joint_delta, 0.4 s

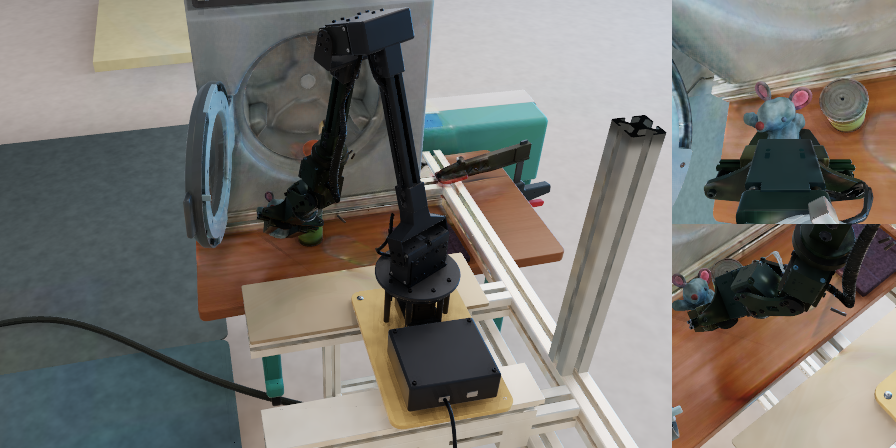R joints 29 18 59 0 -30 34, 252 142 66, 59 33 -74, 3 -92 -39, 27. Camera -591 216 716, 78 -15 -61, -20 -98 -1

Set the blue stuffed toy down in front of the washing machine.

R518656475502238408493
